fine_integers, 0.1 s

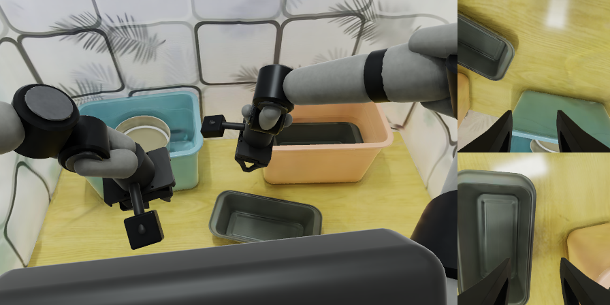R 430 -82 198, 13 16 -98, 96 -27 9, 38. L 290 93 296, 15 -14 -98, -14 98 -16, 34. Camera -48 -10 790, 65 -4 -76, -10 -99 -3
43045,-8220,19849,-24476,-18678,-3176,3830,28963,9307,29606,-2209,29871,-2206,3394

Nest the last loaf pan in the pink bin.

38714,-5743,17875,-25042,-18208,-1874,4022,28966,9308,29607,-2207,29861,-2207,3549
